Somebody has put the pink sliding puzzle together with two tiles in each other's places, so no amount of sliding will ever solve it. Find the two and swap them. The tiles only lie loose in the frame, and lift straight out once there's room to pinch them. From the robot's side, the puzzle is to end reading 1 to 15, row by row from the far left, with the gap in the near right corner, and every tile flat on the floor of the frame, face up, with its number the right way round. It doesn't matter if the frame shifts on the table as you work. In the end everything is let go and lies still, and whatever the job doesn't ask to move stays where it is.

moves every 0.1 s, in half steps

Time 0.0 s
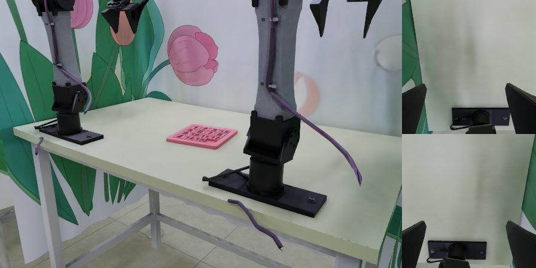C518 R582505440528589536579500439087 L435499543530587539579501438087

R479508511499498502500 L512512479504502495500
R457518523 L522522459509506492500
R438526531496498502500 L530528435513508487500
R431524530497502500500 L532524423516508482500
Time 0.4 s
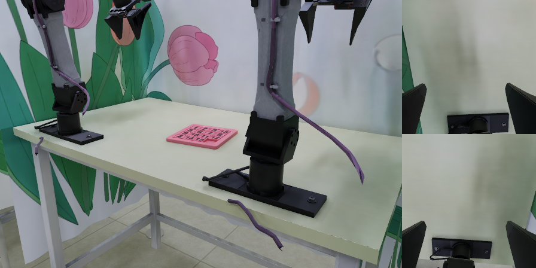C518 R575510445523591534582500443087 L439504537536584541575500434087

R439516523498504499500 L525522428513504483500
R440518522500508497500 L526530431512502484500
R439522523500508497500 L527538435512502484500
R440522522498508499500 L523538437511500486500
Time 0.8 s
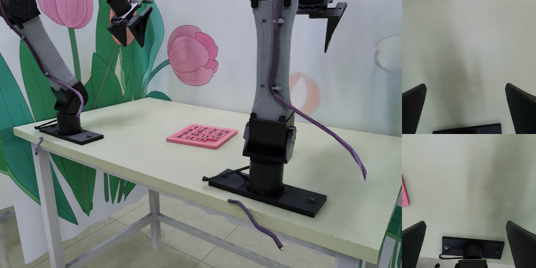C518 R563514450522592532584499446087 L445511525547576545570499429087

R443522521500508500500 L522538439511500486500
R443524524500508500500 L524538440512498484500
R443524524500508500500 L521540443511498486500
R443526524498508499500 L519540446511496486500
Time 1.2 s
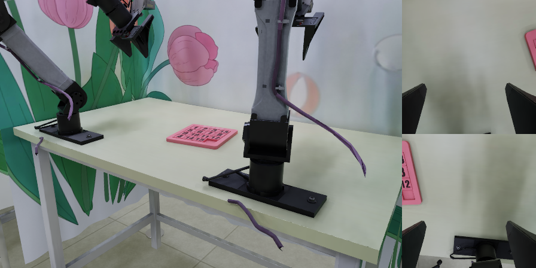C518 R553519454520593531585499448087 L450518514556569547565498424087

R444530527498508499500 L519542449514494485500
R445534528498508499500 L520542452514494485500
R445540531496508499460 L520544455515492484460
R444542530496508499460 L519542456515490481460
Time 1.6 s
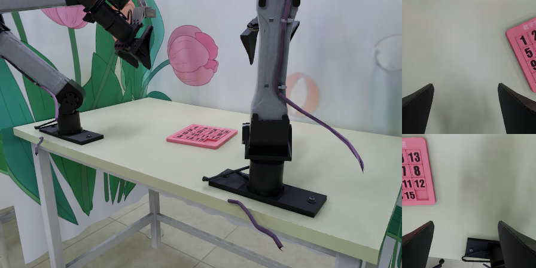C518 R542524459519594530586499449059 L455526502565560547560499420059

R445542531496508499460 L517542458515488481460
R444542530496506499460 L518542461515488481460
R444544530496506499461 L521542463516488479460
R444546530494506501482 L521542463516488479480
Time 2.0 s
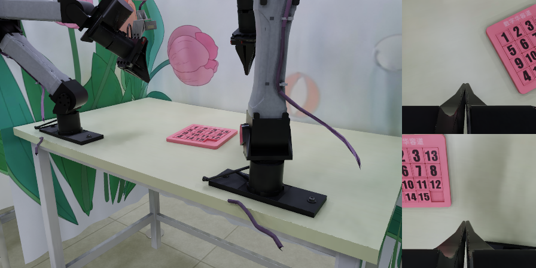C518 R532530465517595528587499450000 L459535492571552548556499417000

R444546530494506501500 L521544463518490481500
R443546531496506499500 L521548463518490481500
R441544530497504500500 L521548463518492481500
R463530522498506499500 L512528481512490484500
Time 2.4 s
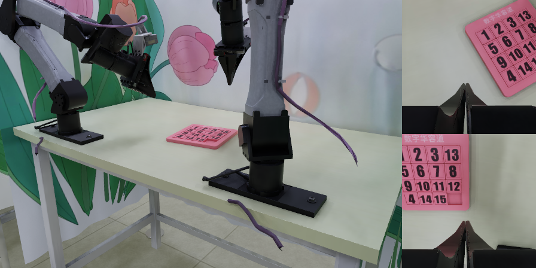C518 R522537469515596524587498451000 L464545482576543549554501416000

R463530522498506499500 L512528481514492485500
R456532527 L518532471512494481500
R447536532500502500500 L519542462516498482500
R459526527 L509538479516496489500
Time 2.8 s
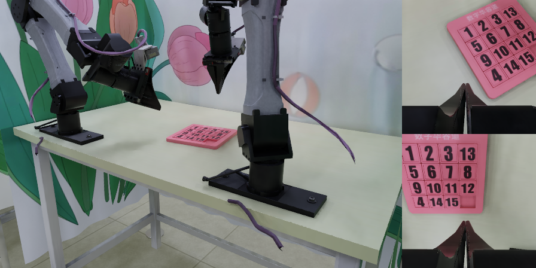C518 R515544472515597521588497452000 L468552475579535550553502415000

R466518527 L507530485513496490500
R467510530506504499500 L509518485511496486500
R467510530 L507522485511498489500
R472510526 L503522490512498491500
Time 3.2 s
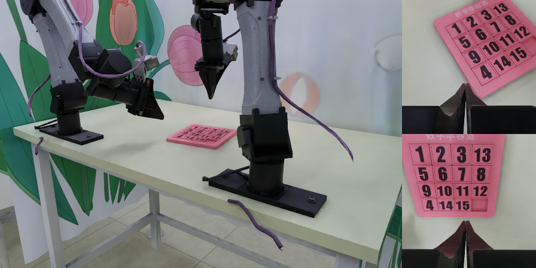C518 R510548474515597520588496452000 L471557471581529550552502415000

R479506524506502499500 L502516494511498493500
R482502524506502499500 L500512497509498495500
R483502522506502499500 L498510499511498496500
R481502521 L500508497508498496500
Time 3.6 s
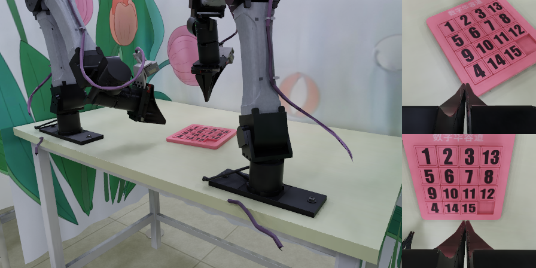C518 R507550476514597519588496453000 L472560469582526551552502415000

R482502519 L498510496510498497500
R481502521506502499500 L499508494508498496500
R485500519506502499500 L500504497506498495500
R489498517506502499500 L500498500505498494500
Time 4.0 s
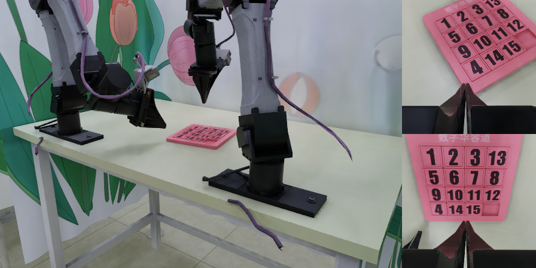C518 R506551477514597519588496453000 L472562467583524551552504414000

R493494515506504499500 L498494503504498495500
R493492515507504501500 L495498506506498499500
R493494515506502499500 L495498506506498499500
R493494512506502499500 L495498506506498499500
